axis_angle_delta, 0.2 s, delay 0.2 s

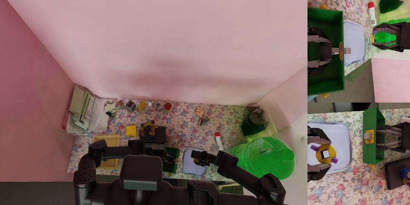R 231 -338 107, 15 34 -93, 98 -20 8, 45. L 214 -165 49, -18 -84 -51, -98 21 0, 40. Camera 65 -43 1399, 40 2 -92, 6 -100 1

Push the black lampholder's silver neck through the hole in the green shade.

right position: -0.3 4.0 2.9; rotation: -0.03 -0.35 0.94 16.8; gripper: 0.0
left position: 0.2 0.8 0.1; rotation: -0.98 0.21 0.04 8.5; gripper: 0.0
